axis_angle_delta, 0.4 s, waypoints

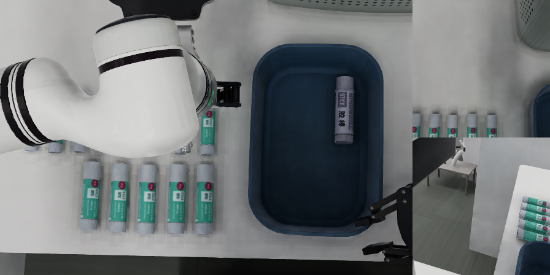R 170 -98 116, -15 81 -57, 95 28 14, 25. L 320 89 158, 19 0 -98, -1 -100 0, 30. Camera 140 -2 903, 18 12 -98, 2 -99 -12

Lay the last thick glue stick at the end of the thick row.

right position: 0.1 -0.3 0.5; rotation: 0.36 -0.78 -0.51 0.1; gripper: 2.6
left position: 0.9 -0.2 0.6; rotation: 0.40 0.45 -0.80 0.1; gripper: 2.9
